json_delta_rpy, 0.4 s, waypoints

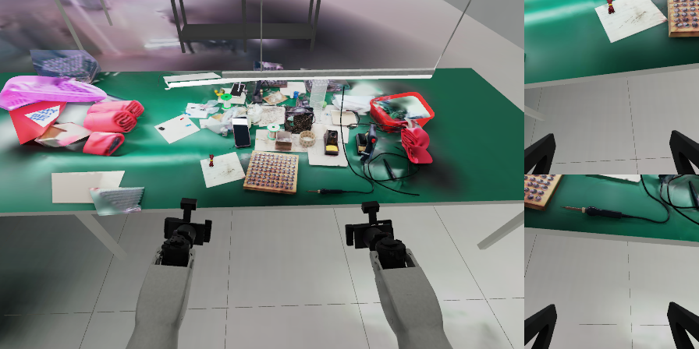R 586 -271 213, 77 -5 -64, 4 -99 13, 89. L 597 281 219, 79 7 -61, -2 -99 -15, 89. Base. Camera 160 59 950, 66 -1 -75, 0 -100 1

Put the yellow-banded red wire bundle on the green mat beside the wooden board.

{"base": {"forward": 5.4, "left": 0.0, "turn_left": -0.7}}
